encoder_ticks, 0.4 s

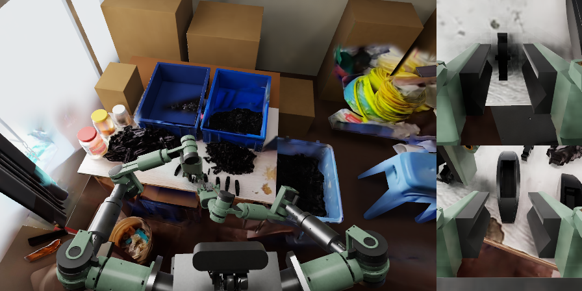R joints 154 -107 -138 -91 4 111 62, 427 57 33, 70 12 -70, 18 -98 0, 30. L joints 17 85 -32 -80 -68 104 -68, 474 126 21, 0 0 -100, -18 -98 0, 23. Camera -117 36 1188, 56 -3 -83, -2 -100 1
3802,826,483,1016,2092,3315,2749,30,2239,3013,1684,1139,1274,3235,1269,23

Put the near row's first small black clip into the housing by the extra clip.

3783,822,499,1023,2070,3301,2726,32,2240,3013,1685,1139,1274,3234,1274,11
